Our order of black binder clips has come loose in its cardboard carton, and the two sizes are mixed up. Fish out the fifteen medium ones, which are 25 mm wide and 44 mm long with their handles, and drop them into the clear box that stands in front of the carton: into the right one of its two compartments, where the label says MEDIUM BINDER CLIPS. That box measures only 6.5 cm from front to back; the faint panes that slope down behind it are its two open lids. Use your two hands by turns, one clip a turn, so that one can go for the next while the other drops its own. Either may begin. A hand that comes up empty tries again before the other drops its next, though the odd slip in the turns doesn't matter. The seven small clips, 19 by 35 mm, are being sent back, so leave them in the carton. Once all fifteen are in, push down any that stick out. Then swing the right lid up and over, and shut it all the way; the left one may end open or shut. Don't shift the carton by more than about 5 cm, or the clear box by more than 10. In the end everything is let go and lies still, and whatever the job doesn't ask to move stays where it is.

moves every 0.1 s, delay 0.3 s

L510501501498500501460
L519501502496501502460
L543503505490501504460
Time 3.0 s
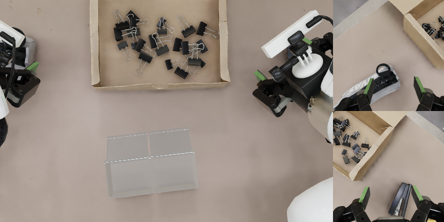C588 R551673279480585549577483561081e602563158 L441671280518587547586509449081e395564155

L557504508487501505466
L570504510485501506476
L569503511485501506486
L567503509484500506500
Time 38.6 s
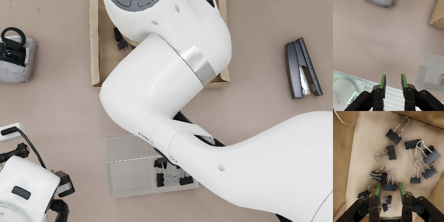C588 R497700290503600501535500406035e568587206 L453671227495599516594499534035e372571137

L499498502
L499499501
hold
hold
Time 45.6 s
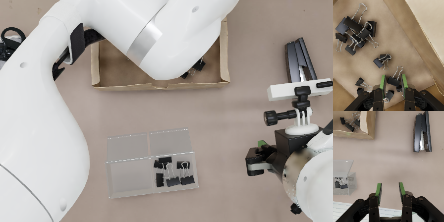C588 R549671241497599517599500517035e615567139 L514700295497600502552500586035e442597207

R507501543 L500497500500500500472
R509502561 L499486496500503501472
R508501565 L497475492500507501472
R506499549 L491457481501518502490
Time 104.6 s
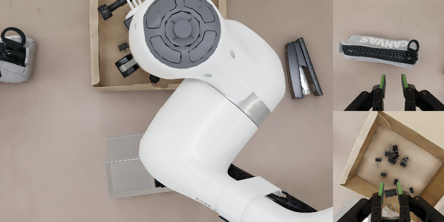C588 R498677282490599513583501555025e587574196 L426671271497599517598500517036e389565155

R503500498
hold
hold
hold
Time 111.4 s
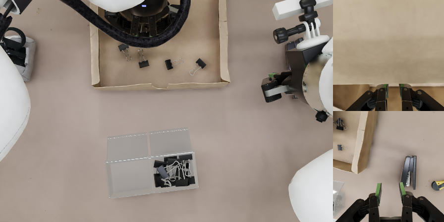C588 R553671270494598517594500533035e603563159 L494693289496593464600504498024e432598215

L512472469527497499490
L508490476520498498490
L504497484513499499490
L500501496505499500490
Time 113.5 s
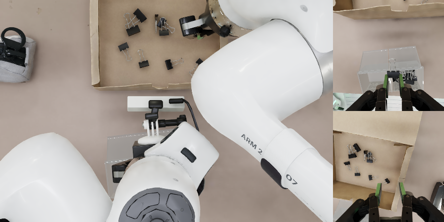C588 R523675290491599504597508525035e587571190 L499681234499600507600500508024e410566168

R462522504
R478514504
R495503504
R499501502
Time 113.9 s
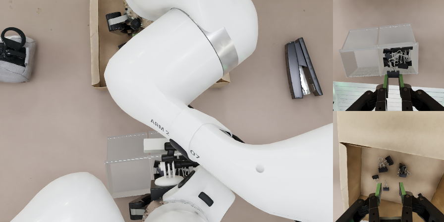C588 R493685293491600501597509523035e573583203 L506685219499600507599500510024e411566166

R500502501
R500502501
R500502501
R500502501
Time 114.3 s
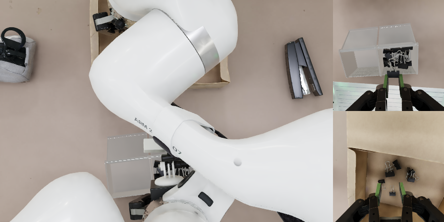C588 R489687294490600501597509523035e570586206 L506685219500600507599500510024e411566166

hold
hold
hold
hold
hold
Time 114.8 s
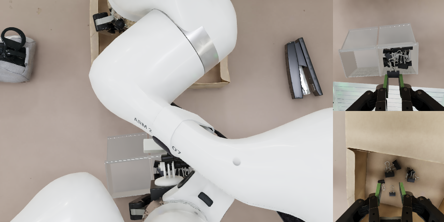C588 R490687294491600501597509523035e570586206 L506685219500600507599500510024e411566166

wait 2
L500500500500500500514
L500500500500500500511
L498500500500500500511
L495500500
R499507500 L477494500501499500500
R498513500 L461488500502498500500
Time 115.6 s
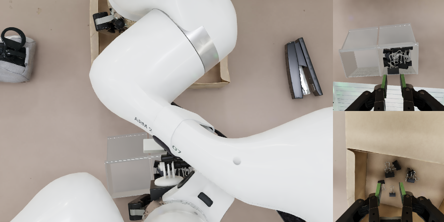C588 R489687294491600501597509523035e570586206 L506685219500600507599500510033e410565166

R498519500 L441474499503498500500
R498519500 L434466498503498501500
R498516500 L430471508503498501500
R498515500 L431482518503498500500
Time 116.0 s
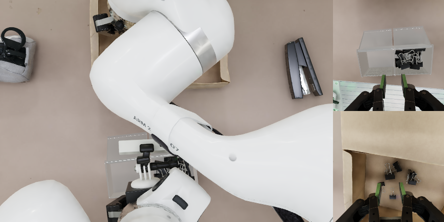C588 R489691294491600501597509523035e569587207 L495682219499600510599500513035e402565159

R499512500 L442496538503498500500
R499509500 L452500550503499501500
R499505499 L476501543
R500502499 L491501527
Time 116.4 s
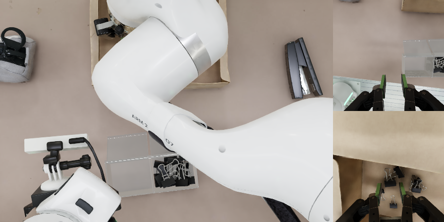C588 R488697294491600501597509523035e568589209 L470672223498599514599500516035e383567142

L502499508
L500499503
hold
hold
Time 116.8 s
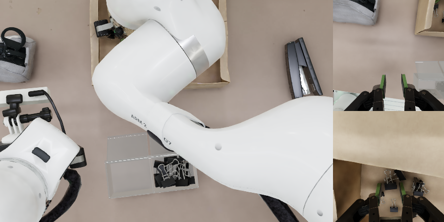C588 R488700294490600501597509523035e567590209 L457671239497598517599500517035e384567143

R501501500500499500465 L499500503
R501500500500499500465 L499500505
R500500499500500500468 L495500524
R499499499500500500475 L493500541
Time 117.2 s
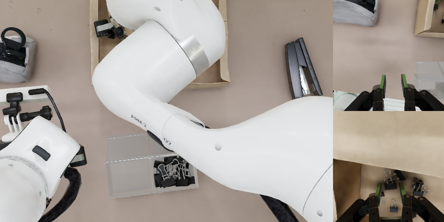C588 R488700294491600501597509523034e567590209 L457671240497598517599500517035e385567144

R503487496500501499475 L489501560
R507474493501502499475 L489501565
R517455482503505498490 L491499552
R524447472504508496490 L494499537
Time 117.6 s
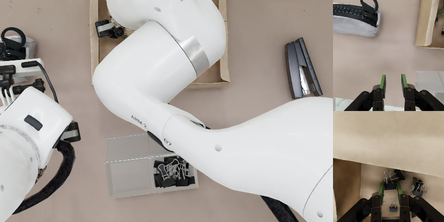C588 R488699294491600501597509523025e567590209 L455671248497598517599500517035e387565148

R528455466504509495490 L499499514
R526466468504509495490 L500500505
R519484479504507497490
R512492487503504498490
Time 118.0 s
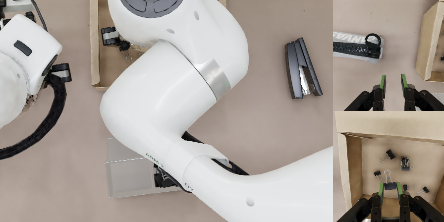C588 R495682285494600506599505514025e574579198 L451671270497598517599500517035e396564162

R504498496
hold
R499498502
R500498502
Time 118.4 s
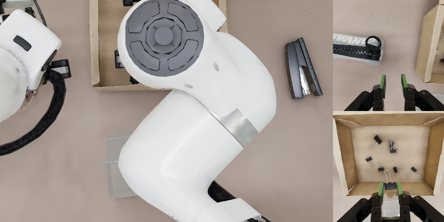C588 R501675277499599510600500506025e580571188 L451671271497598517599500517035e397564163

hold
hold
hold
hold
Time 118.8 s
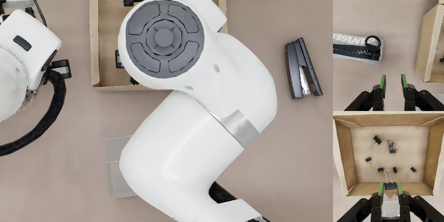C588 R501675277499599510600500506025e580571187 L451672271497599517599500517035e397564163

R505500491 L499501506502498500491
R511500482500501500490 L499501513504496500491
R525499460499502500490 L509504531510491502494
R535499445499502501490 L519506543514488504500
R533504434499503501490 L543507547515487506500
R526509433500503501490 L557505546513487506500
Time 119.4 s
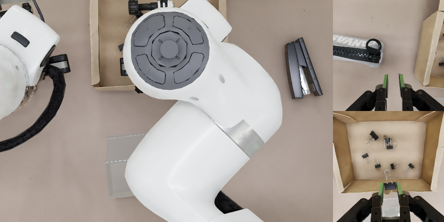C588 R505675272500600510600499505025e583569183 L452671274497598521598499522026e398565166

R510516434500503500490 L567508536509491505500
R501518436499503501490 L566513527505495504500
R493517443 L550527521503498501500
R492514452499502501490 L537536522
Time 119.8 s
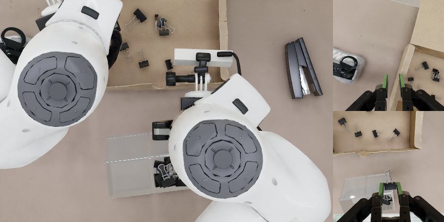C588 R516677246501600508600499501025e595564167 L471674291486592537593499538026e411569181

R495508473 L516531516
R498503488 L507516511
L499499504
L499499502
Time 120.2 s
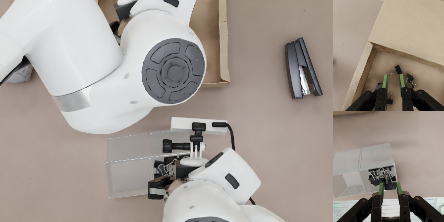C588 R514683225501600507600499498025e599563159 L489684298483590539592500540026e424577195

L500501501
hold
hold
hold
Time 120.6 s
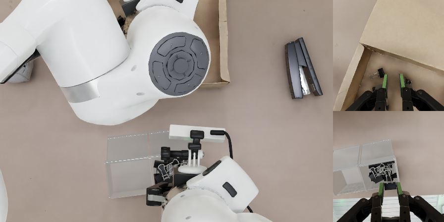C588 R513684223501600507600500498025e599563158 L491688301483590540591499540026e426580197

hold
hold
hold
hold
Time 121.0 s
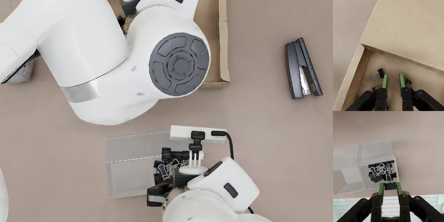C588 R513684222500600507600500498025e599563158 L491688301483590540591499540026e426580198

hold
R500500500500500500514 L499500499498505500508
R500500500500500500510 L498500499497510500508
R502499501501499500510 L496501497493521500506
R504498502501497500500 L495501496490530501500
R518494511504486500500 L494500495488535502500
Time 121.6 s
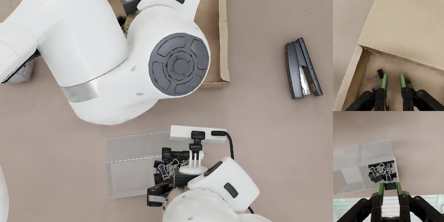C588 R513684222500600507600500498028e599563158 L491688301484590540593500536032e426580198

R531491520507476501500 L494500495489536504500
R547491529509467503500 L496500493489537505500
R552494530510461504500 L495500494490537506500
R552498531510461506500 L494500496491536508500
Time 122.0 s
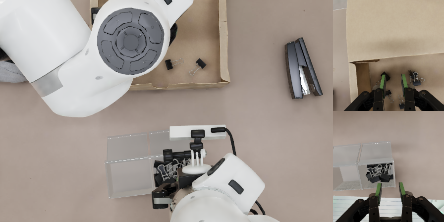C588 R517682225499599510599500513035e603563155 L489689301496595532599506492035e421578198

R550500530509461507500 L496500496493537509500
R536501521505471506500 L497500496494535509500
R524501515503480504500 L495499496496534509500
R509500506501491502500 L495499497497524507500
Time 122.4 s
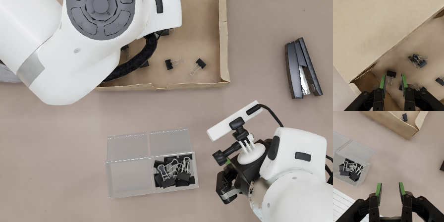C588 R537680237485597520579499561035e618565147 L487689299500598521579513440035e417578200

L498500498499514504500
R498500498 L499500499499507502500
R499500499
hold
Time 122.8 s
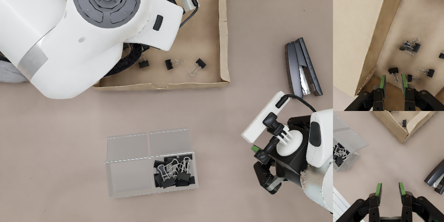C588 R546680242475595520562500578035e627568146 L485689298496598517546517413035e417579202

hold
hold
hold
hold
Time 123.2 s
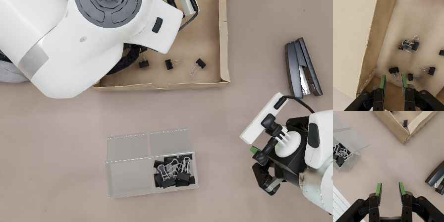C588 R546680242475595520562500578035e627568146 L485689298496598517542517411035e417579202

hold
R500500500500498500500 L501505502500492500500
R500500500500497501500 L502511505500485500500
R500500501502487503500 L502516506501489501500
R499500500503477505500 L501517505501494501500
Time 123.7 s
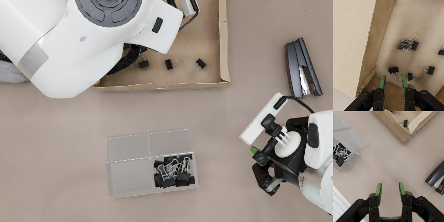C588 R546680242475595520562500579035e627568147 L485689297496599516544517412035e417579202

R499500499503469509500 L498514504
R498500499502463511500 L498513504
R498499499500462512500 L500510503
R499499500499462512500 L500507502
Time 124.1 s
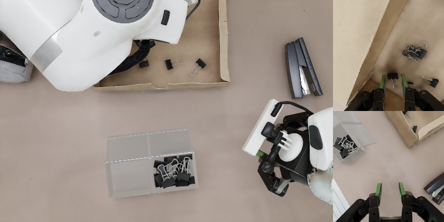C588 R546680242467593516541499591035e633570150 L485695299493599515555516418035e419582205

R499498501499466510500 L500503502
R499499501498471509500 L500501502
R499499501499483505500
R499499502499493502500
